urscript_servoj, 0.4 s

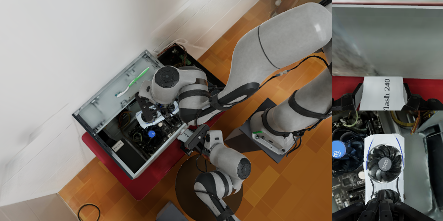R joints -22 11 59 -139 -15 148 -23, 398 -30 106, 6 7 -100, 95 -32 3, 0. L joints 16 -76 -117 -145 -75 151 -43, 240 -37 13, 65 4 -76, 4 -100 -2, 69. Camera 211 123 997, 18 -18 -97, -71 -70 0
servoj([-0.3802, 0.1841, 1.0336, -2.4276, -0.2608, 2.5799, -0.3986]) # right
rq_move(254) # right
servoj([0.2849, -1.3255, -2.0366, -2.5372, -1.3011, 2.6357, -0.7420]) # left
rq_move(60) # left

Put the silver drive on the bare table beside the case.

rq_move(255) # right
servoj([0.2808, -1.3286, -2.0362, -2.5002, -1.2976, 2.6427, -0.7377]) # left
rq_move(175) # left
